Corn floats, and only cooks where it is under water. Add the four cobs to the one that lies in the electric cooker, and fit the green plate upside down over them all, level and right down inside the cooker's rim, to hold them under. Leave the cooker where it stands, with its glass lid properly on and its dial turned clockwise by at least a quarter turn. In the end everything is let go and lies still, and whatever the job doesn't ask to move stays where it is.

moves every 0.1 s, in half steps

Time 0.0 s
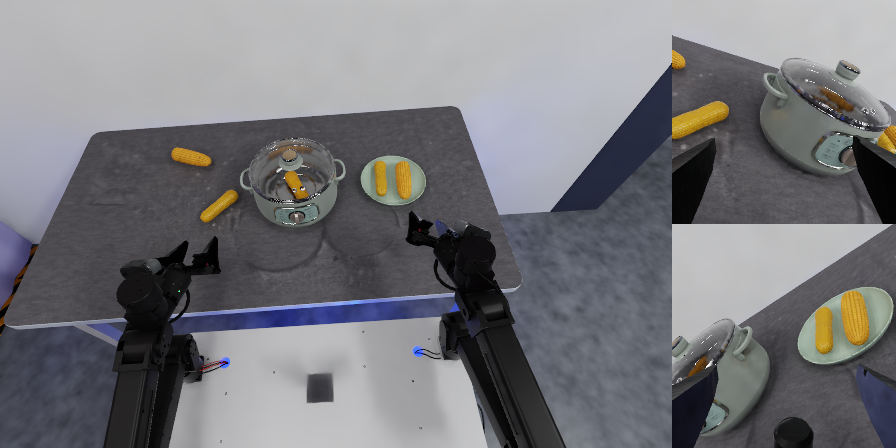C556 R547666368470521593579561512088 L421667354523515596590459485088

R500512524491500491500 L518496523493504508500
R498526550481498483500 L535492549487510515500
R501516542489498483500 L523484542493504514500
R499506540493498483495 L521478544495504516500
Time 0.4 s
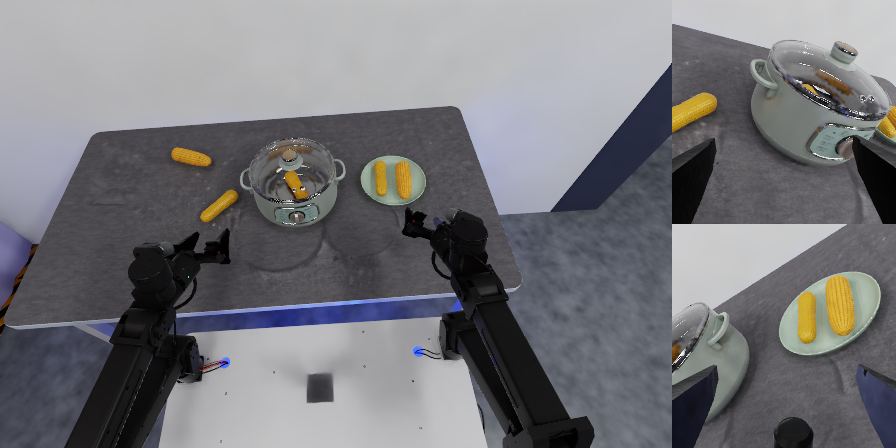C556 R547671374471534590583555506087 L427667361527525593592464483088

R499510548489498481495 L530480552489508517500
R500518556485498479500 L540480561486510521500
R503508536493498485500 L523484538495506514500
R503506536493500485500 L521486540493506514494
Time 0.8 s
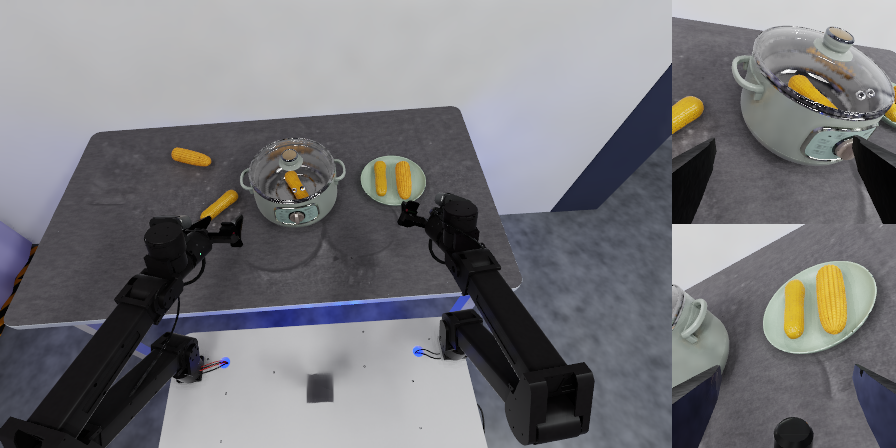C556 R546674382473545585588547503084 L433665370530536588594471480087

R503512546487498483500 L530484552489508517494
R504520556483498479500 L540484561484510521500
R504512534491500485500 L523492538491506515500
R506516534491500483493 L523494536489506515500
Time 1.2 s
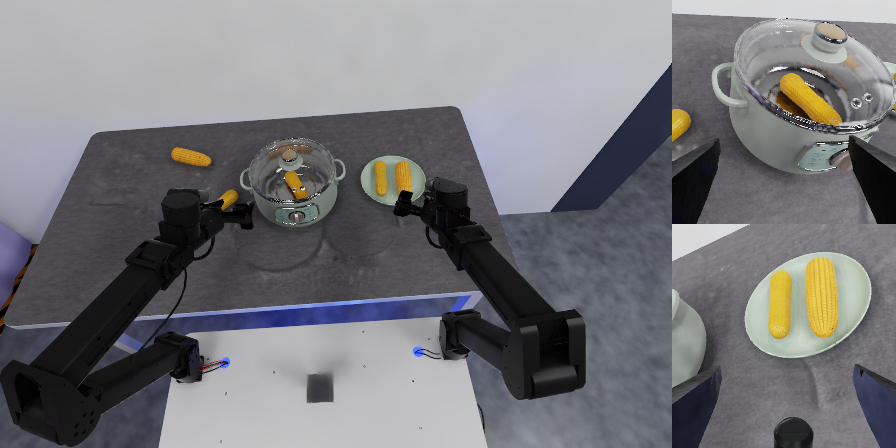C556 R546678390477555580592538501082 L440663379531546583595478476082

R505520546485500481493 L533492548487508517500
R504526554482500477500 L540488561484510521500
R504518532489500483500 L521496538489506515500
R504518532489500485500 L521496536489508515495
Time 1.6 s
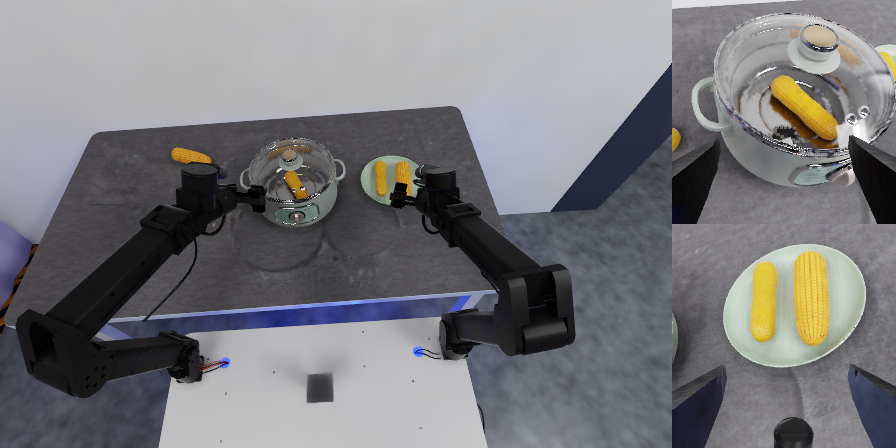C556 R546682398482564574596528498077 L446661388531556577595485472081

R505522544483498481500 L531494548485510517495
R504528554480498478500 L540492559482512521500
R506518532487500485500 L524500534487508515500
R504520528487500485494 L522502532487506515500
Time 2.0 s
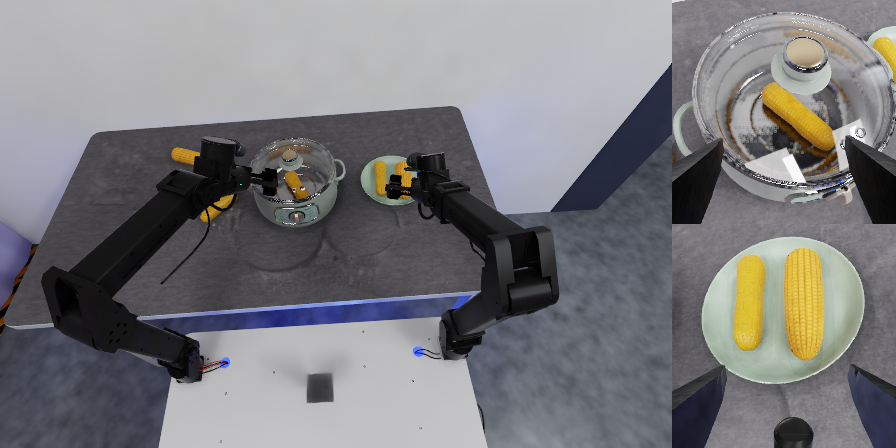C556 R546686406488573567598519497076 L452659397530565569594491467078

R503520536485500483494 L525496540487506515500
R503524538485498483500 L527498542487508515500
R506522529487498485500 L520502532487508515500
R507516521491500487500 L515504521489506511500
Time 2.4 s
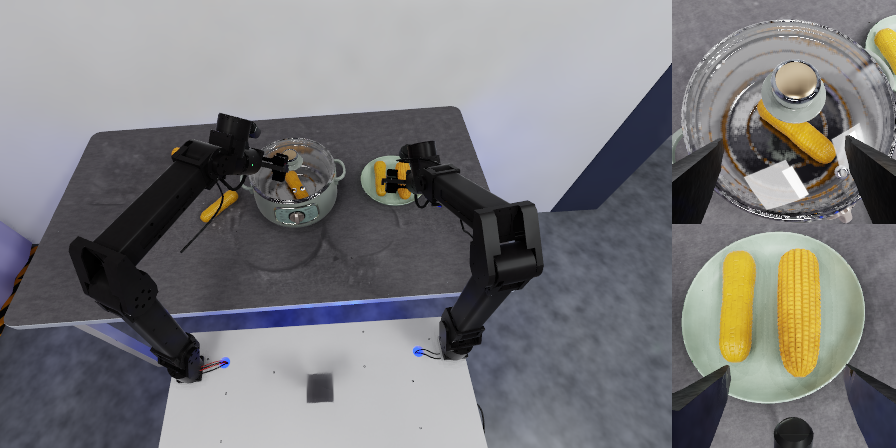C556 R546689412494579561599510497072 L457658404528572563593495463078

R505514518491500489500 L511504517491504509500
R503512518493500489500 L509504517493502510500
R505514516493500491500 L507504517495502508500
R505512514493500491500 L507504515495502508500
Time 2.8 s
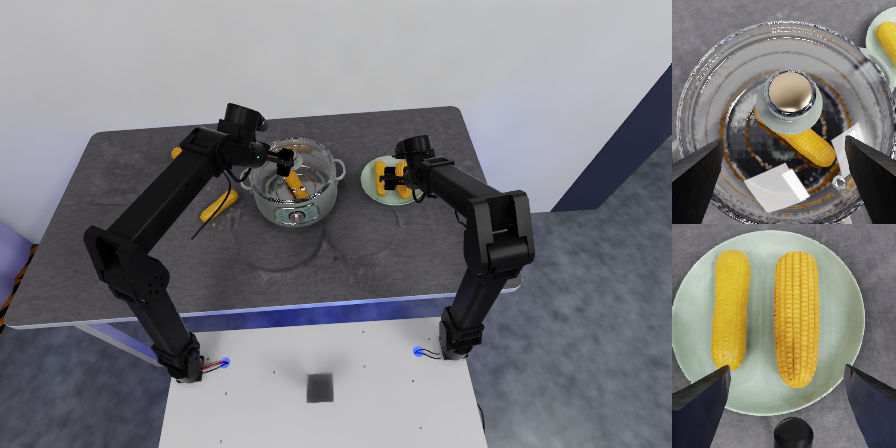C556 R546691416497581558600505498072 L460657407527575560592498462078

R505512512493500491500 L507502515495502508500
R505512512493500491500 L507504513495502508500
R503512512492500493500 L507506513494504506500
R503510508496500496500 L503506508496502504500
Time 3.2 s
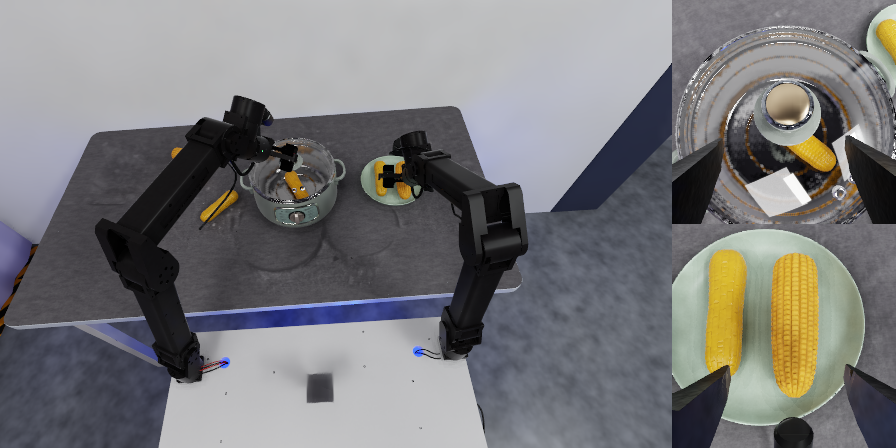C556 R546692418499583555600502498072 L461657409526577558592499460078

R504508504 L500508504
R504506502 L500506502
R504506502 L500504502
R504506502 L500504502
R504506502 L500506502
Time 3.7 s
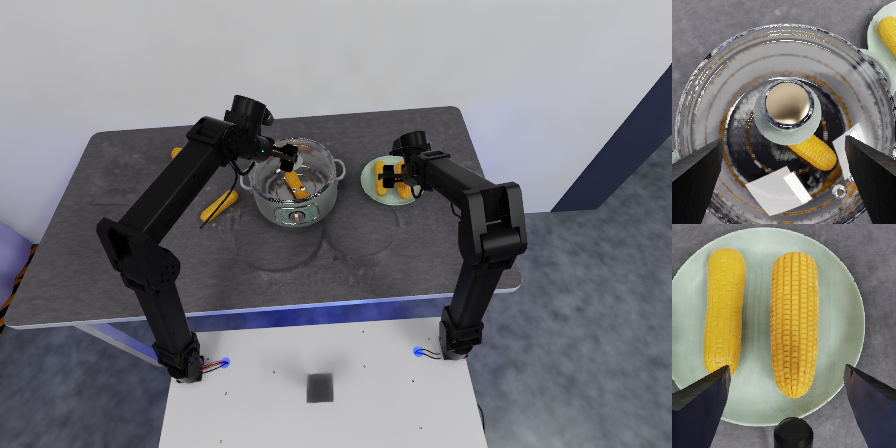C556 R546692418500584555600502498072 L461657409525578557592500460078

R504504502 L500504502
hold
hold
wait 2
R504520522500502498500 L509518517500500500492
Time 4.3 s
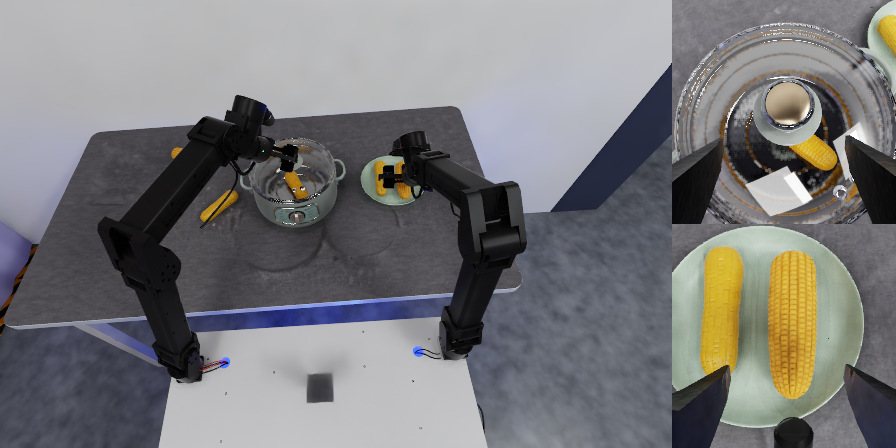C556 R546693419501584555600501498072 L461658410525578557592500460076

R509542541 L518534531500500500492
R508534531 L516528525
R506534531500502500495 L514524523
R501542542502500502495 L516524527
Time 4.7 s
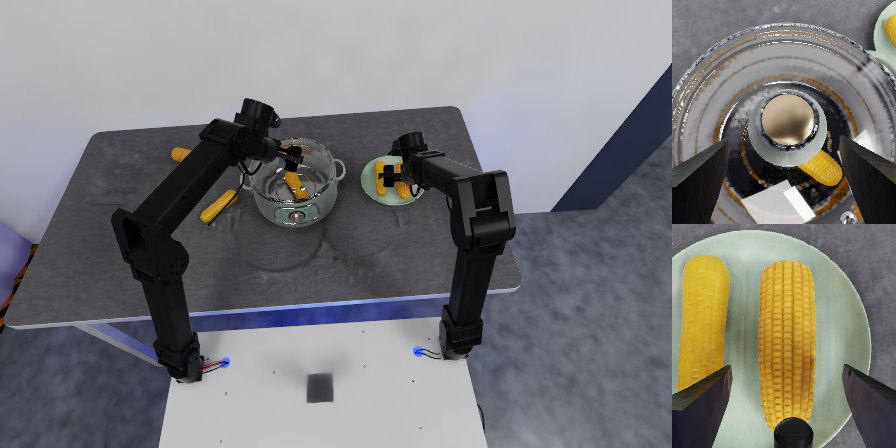C556 R548701426502584554600500496069 L464664415525579556592500460070

R504544532 L512526525
R500536524 L511524521500500500495
R496528528 L511520521502500500495
R497524520 L509518517
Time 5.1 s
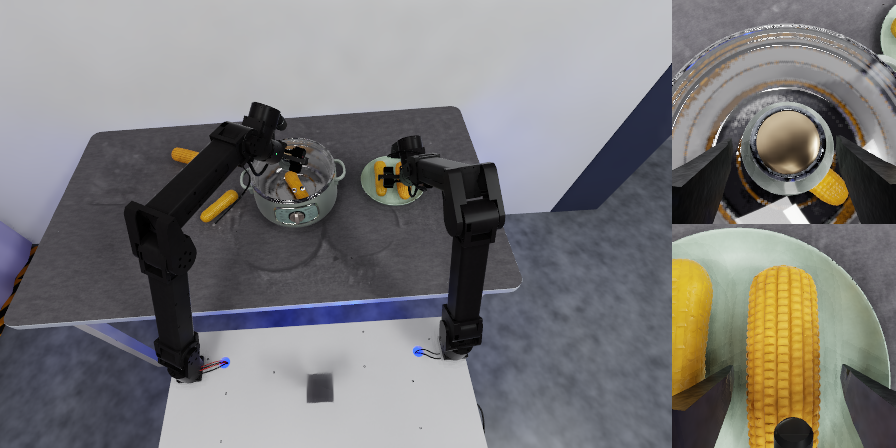C556 R549708431503584554600500496068 L466669419525579556592500460066

R497514508 L505510510
R496502504 L502502506
R494502502
R496504500500500502460
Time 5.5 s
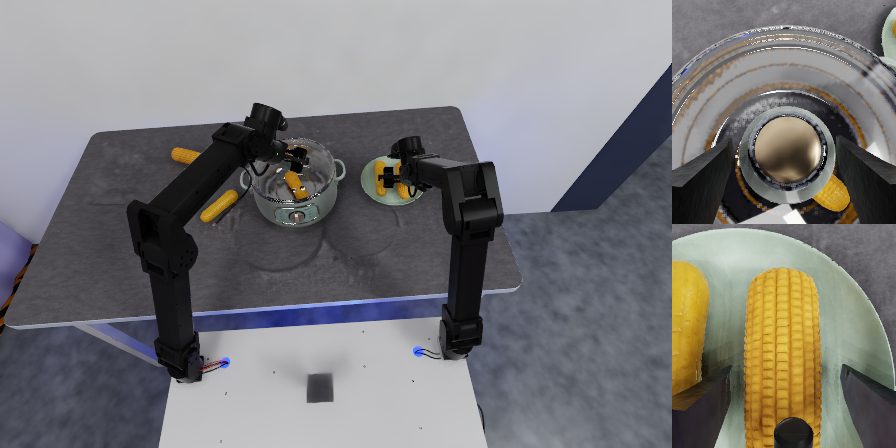C556 R549709432502584555600500496060 L466670419525579556591500460066

R496504498500500502460
R496502498500500502460
R496502498498500500460
R498502498498500500460
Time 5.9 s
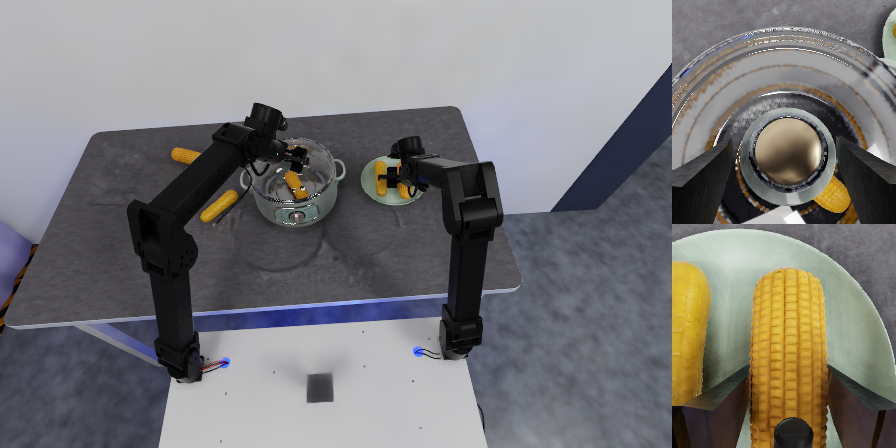C556 R548709432502584555600500496046 L466670420525578557592500460066

R498502498498500500460
R498502498 L500500500500500500460
R498502498 L500500498500500500460
L500500498500498500460
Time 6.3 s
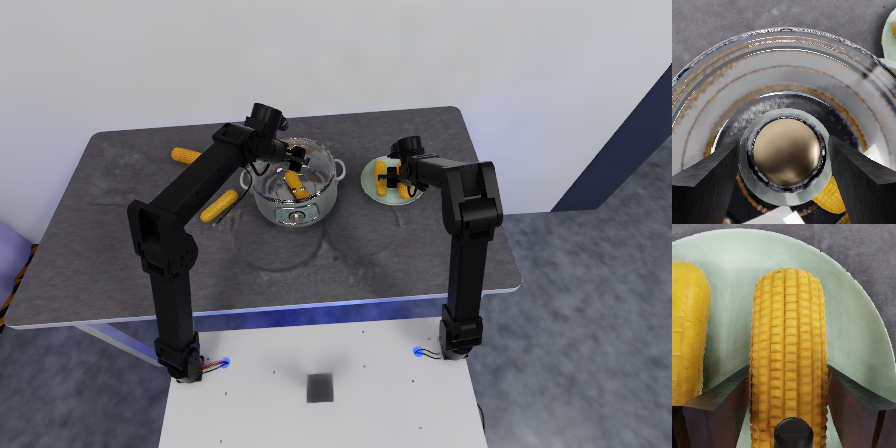C556 R548709432502584555600500496046 L466670420525578557591500460057

L500500500500500500460
L500500500500500500460
R496472498
R492442495
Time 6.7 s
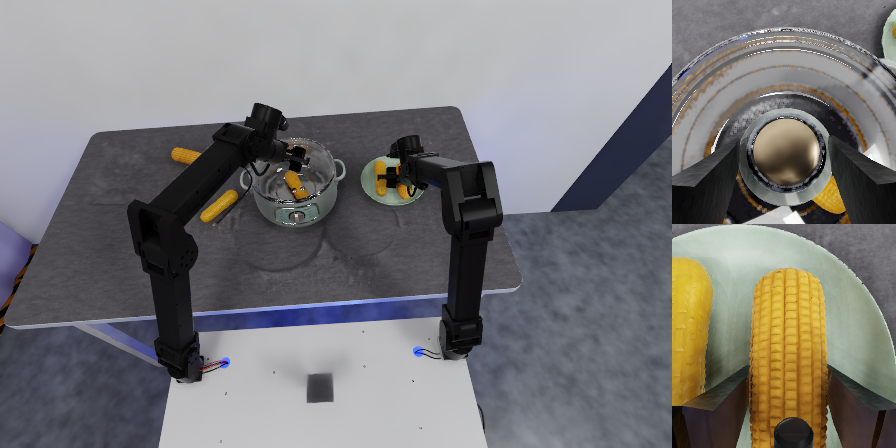C556 R548708431502585553600500496046 L466670420525578557591500460056

R494446500502498502490
R476448500504496506490
R456454493499494508490
R441442490499492510490
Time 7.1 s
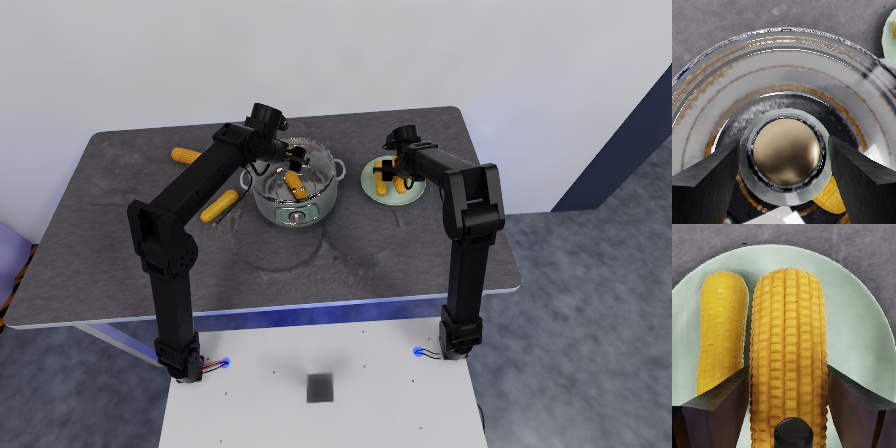C556 R542699430498586552600502499046 L466670420525578557591500460056

R460454495501494508490
R464458493501496508490 L500496500
R457456491499496508490 L500494500
R444446492501494510490 L500490498
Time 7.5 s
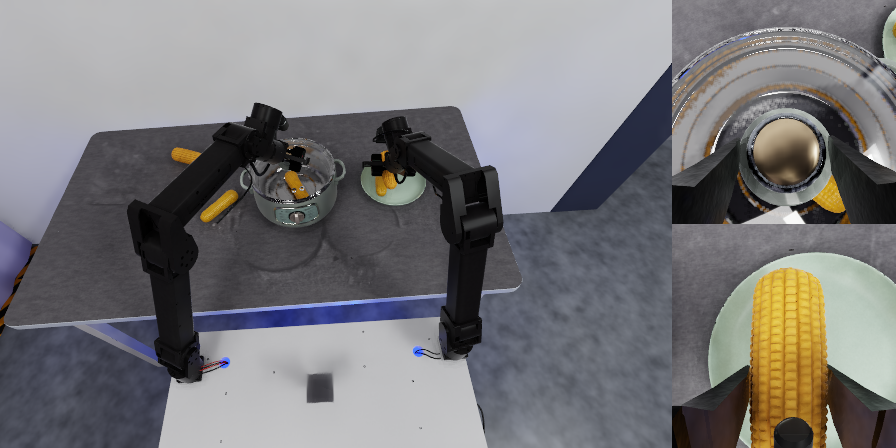C556 R533692428492586550600508504046 L466670419525579557592500460056

R458456495501494508490 L500490500
R484476499 L502474500
R500488502 L502462500500500498460
R504490504 L500464500500500498460
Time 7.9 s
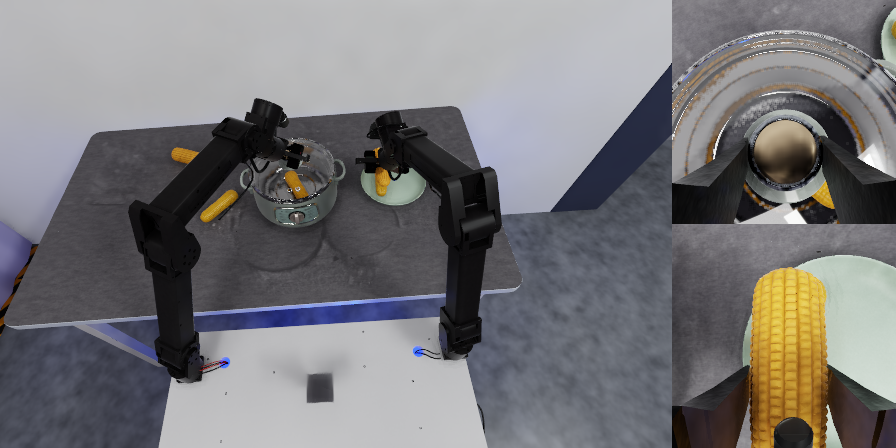C556 R528689427488586549599511506046 L466667419524580556592501460045

R502488506 L500460500502500498460
R502488506 L502458502504500498460
R502488506 L503458508506500496490
R502490506 L505456508508500495490
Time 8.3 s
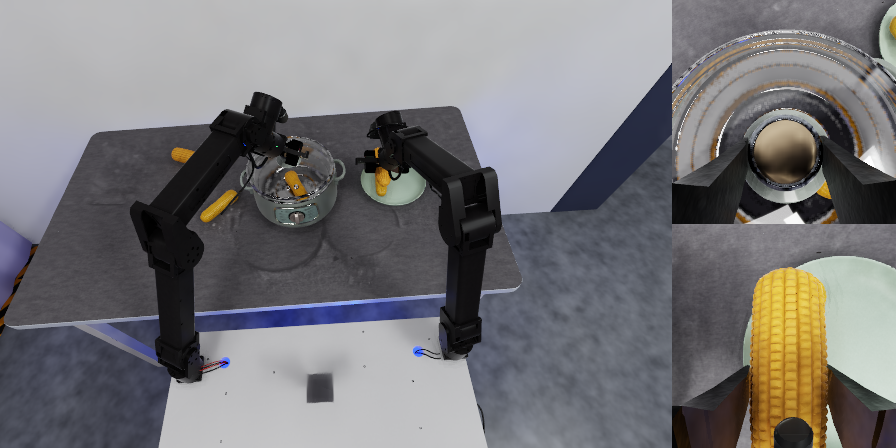C556 R528688427488586549599511506046 L466664418523581553592501460045

R502492506 L505458508508502495490
R502494504 L505458508508500495490
R502496502 L505458508508500495490
L503464508508500495490
